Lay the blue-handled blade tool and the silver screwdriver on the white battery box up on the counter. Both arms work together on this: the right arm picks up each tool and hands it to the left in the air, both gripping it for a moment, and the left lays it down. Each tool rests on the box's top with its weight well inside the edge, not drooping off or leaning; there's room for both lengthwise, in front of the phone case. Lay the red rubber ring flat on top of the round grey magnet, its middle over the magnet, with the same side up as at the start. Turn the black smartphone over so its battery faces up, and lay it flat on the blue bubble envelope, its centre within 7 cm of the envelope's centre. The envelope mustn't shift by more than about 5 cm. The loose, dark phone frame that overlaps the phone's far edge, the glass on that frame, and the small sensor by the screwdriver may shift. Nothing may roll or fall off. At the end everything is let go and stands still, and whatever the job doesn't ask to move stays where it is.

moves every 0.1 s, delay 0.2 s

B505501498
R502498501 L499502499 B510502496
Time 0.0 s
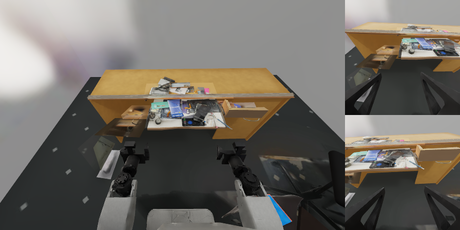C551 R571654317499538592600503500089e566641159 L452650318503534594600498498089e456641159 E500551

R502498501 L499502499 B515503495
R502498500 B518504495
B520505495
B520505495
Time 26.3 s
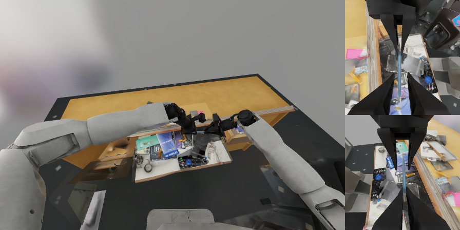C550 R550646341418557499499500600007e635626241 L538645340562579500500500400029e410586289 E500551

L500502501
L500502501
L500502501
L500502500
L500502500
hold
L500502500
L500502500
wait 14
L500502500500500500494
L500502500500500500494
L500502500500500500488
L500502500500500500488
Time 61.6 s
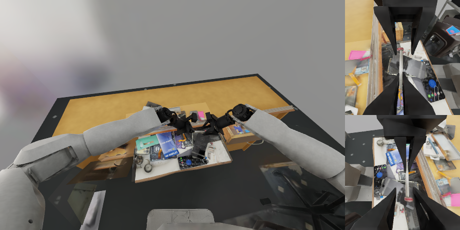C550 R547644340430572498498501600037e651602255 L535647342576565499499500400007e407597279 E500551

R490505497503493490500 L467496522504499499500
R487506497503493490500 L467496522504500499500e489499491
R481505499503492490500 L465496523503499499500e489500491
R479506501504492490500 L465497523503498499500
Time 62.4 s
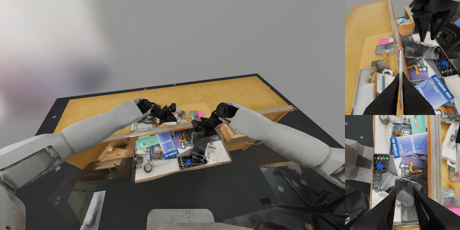C550 R540648336455589493477496597037e645600267 L511643359578563508501511401007e397592274 E500551

R468508506504491489500 L468504520503499500500
R466510506504490486500 L472510518503500499500e499506496
R473505506503494491500 L482509512e501508497
R471504506504493492500e469502523 L492511504
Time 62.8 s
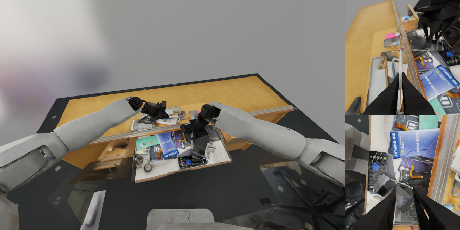C550 R532653337470595493466496594037e636600277 L499643365578561510501516401007e394590272 E500551

R474508507504493489500 L498514497
R478509506503494491500 L501510497
R475508500502494494500 L502507498
R482511503502495494500 L500507499
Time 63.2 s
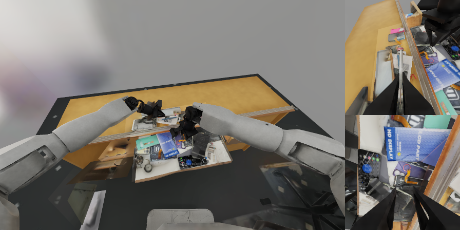C550 R521658339488599496455498589037e623599287 L493646369578561513502518402007e394591271 E500551

R487513506503497493500 L499508500
R488510502501497495500 L499508499
R492509501 L500505499
R496508502 L499504499
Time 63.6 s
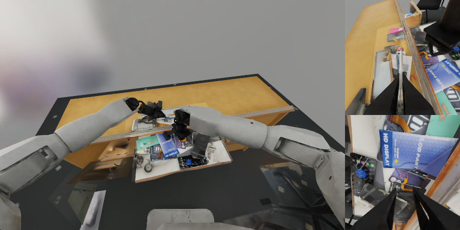C550 R515662339496600497450500587037e614599292 L493647369579561513502518402007e395592272 E500551

R501510502 L499503500
R502508501e501499501 L500503500
R501509500e501499501 L500503500
R502509499 L500502500
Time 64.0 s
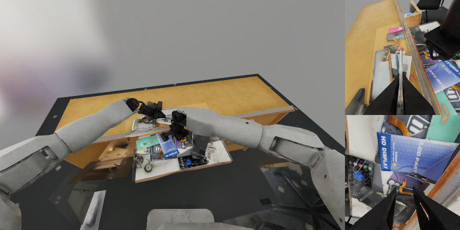C550 R513664339497600498449500586037e611599293 L493647369579561512502518402007e395592272 E500551

R501508503 L499502500
R500507502 L499502500
R500505501 L499502500
R499503499 L500502500
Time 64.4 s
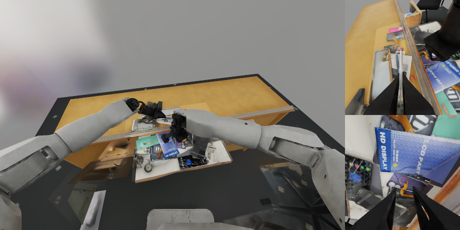C550 R514668339498600498448501586037e611599293 L493648369579561512502518402007e395592272 E500551

R499502499 L500502500
R499502499
R499502499
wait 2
L500502500
hold
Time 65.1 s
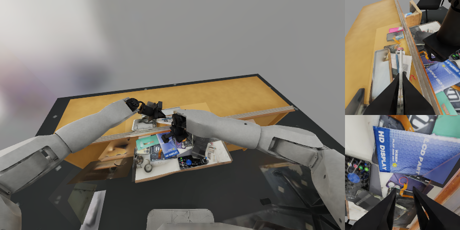C550 R514668339498600498449501586037e611600293 L493648369579561512502518402007e395592272 E500551

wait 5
L500508499
L500513498
L499516498500499500500
L500510498
L501507500
L501506501
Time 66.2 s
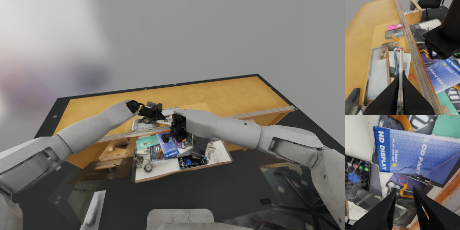C550 R513668339498600498449501586037e611600293 L493652368578561513502517402007e395594271 E500551

L501508501
L501507500
L500508500
L500508501
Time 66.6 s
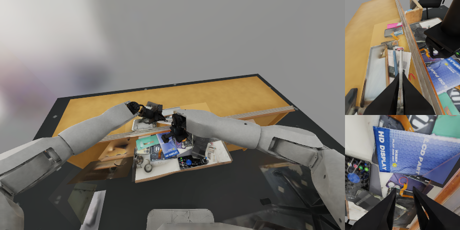C550 R513668339498600498449501586037e611600293 L493653368578561513503518402007e396594271 E500551

L501505501
L501503500
hold
hold
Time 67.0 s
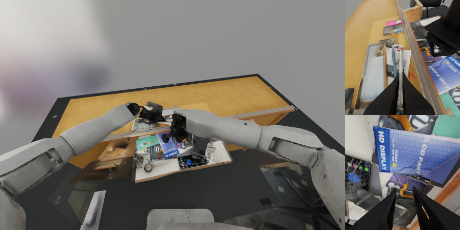C550 R513668339498600498449501586037e611600293 L493656368578561513503517402007e396595271 E500551

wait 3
L500501501500500500514
L500501500500500500508
hold
hold
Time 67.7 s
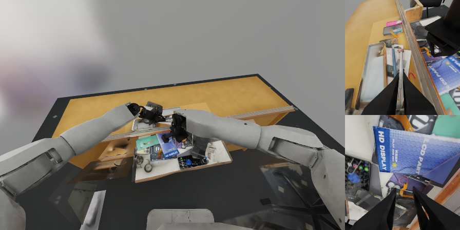C550 R513668339498600498449501586037e611600293 L493656368578561513503518402013e397595271 E500551

L499502501
L500502501
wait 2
L500493499
L499485498
R500510500 L494476493497498504500
R500519500 L489468492496496506500
